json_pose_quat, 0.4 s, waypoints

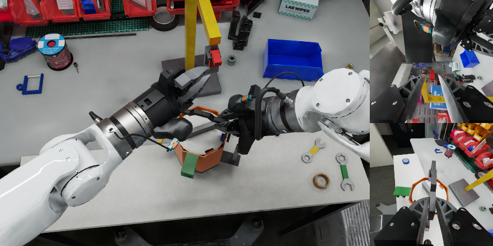R 406 -51 251, 30 60 -74, 93 -35 9, 9. L 450 -17 389, 60 -80 1, 1 -1 -100, 27. Camera 94 51 899, 44 -4 -90, -8 -100 0
{"right": {"position": [0.406, -0.051, 0.251], "rotation": [0.165, -0.759, -0.545, -0.317], "gripper": 0.009}, "left": {"position": [0.450, -0.017, 0.389], "rotation": [0.224, -0.222, 0.667, -0.675], "gripper": 0.027}}

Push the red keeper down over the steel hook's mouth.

{"right": {"position": [0.446, -0.066, 0.275], "rotation": [0.186, -0.722, -0.592, -0.305], "gripper": 0.000}, "left": {"position": [0.475, -0.044, 0.386], "rotation": [0.225, -0.227, 0.670, -0.670], "gripper": 0.028}}
